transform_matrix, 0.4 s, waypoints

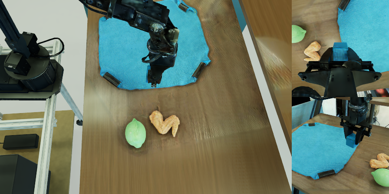R 305 -66 80, -1 2 -100, 13 99 1, 28. Camera 285 -350 530, 0 45 -89, 100 -1 -1
matrix: -0.992 0.127 -0.009 0.305 0.127 0.992 0.016 -0.066 0.011 0.015 -1.000 0.080; gripper: 0.028

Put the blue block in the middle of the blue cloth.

matrix: -1.000 -0.010 -0.006 0.304 -0.010 1.000 0.009 0.065 0.006 0.009 -1.000 0.071; gripper: 0.022
